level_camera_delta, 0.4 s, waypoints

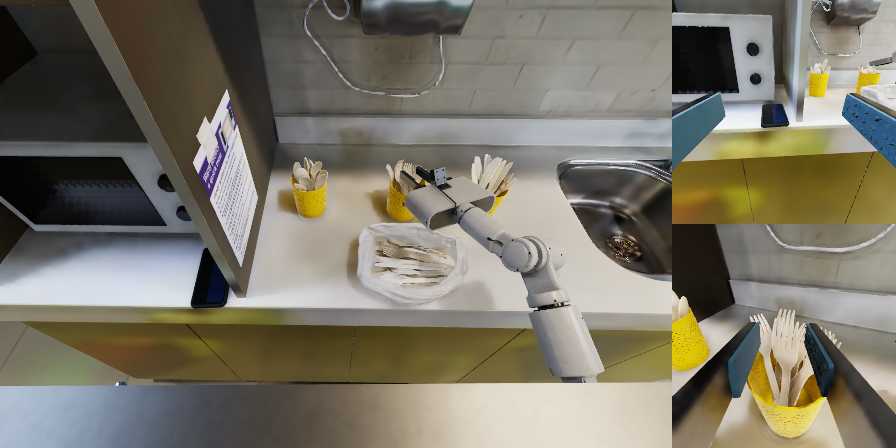R 183 529 571, -38 25 89, 92 5 39, 36. L -282 546 97, 8 -1 100, 100 0 -8, 94. Base. Head 0 52. Camera 681, 0 78 62, 100 0 0

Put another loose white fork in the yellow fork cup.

R511506459482481478506 L500500500500500500500 B500500499
